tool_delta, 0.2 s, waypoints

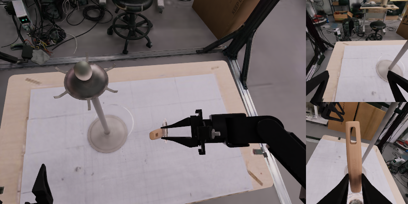R 89 453 132, -95 32 2, -8 -30 95, 21. L -235 464 34, -16 36 92, 99 2 16, 99. Camera 711, 11 90 43, 99 -12 0

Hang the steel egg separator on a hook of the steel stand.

R531514511482514518479
